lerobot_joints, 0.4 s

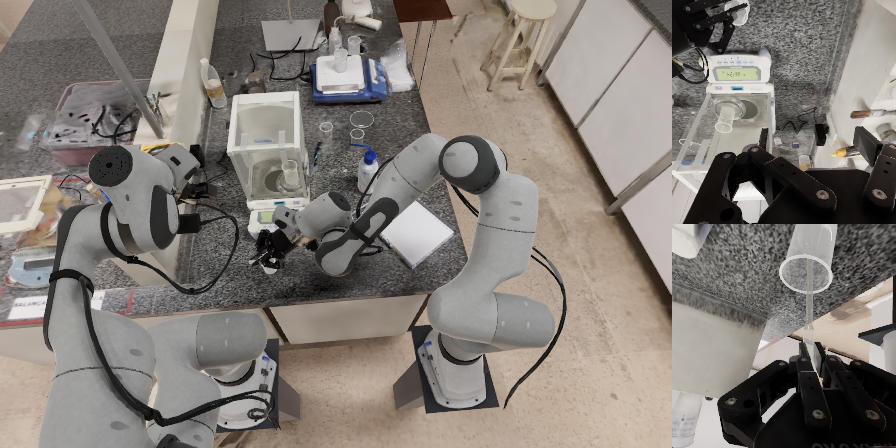R joints -14 52 60 -138 -36 190 -53, 280 250 137, -14 77 -62, -91 -34 -22, 11. L joints 2 -63 8 -161 5 125 6, 344 354 393, 45 2 -89, 0 100 2, 87. Camera -197 24 1119, 51 -2 -86, -8 -100 -2
{"right_j1.pos": -14.1, "right_j2.pos": 51.6, "right_j3.pos": 60.5, "right_j4.pos": -137.8, "right_j5.pos": -35.6, "right_j6.pos": 189.5, "right_j7.pos": -53.3, "right_grip.pos": 12, "left_j1.pos": 2.0, "left_j2.pos": -63.5, "left_j3.pos": 7.6, "left_j4.pos": -161.2, "left_j5.pos": 5.4, "left_j6.pos": 124.6, "left_j7.pos": 6.4, "left_grip.pos": 100}

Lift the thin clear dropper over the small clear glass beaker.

{"right_j1.pos": -11.6, "right_j2.pos": 48.2, "right_j3.pos": 59.1, "right_j4.pos": -137.6, "right_j5.pos": -34.7, "right_j6.pos": 189.4, "right_j7.pos": -51.3, "right_grip.pos": 31, "left_j1.pos": 2.0, "left_j2.pos": -63.5, "left_j3.pos": 7.6, "left_j4.pos": -161.2, "left_j5.pos": 5.4, "left_j6.pos": 124.6, "left_j7.pos": 6.4, "left_grip.pos": 100}
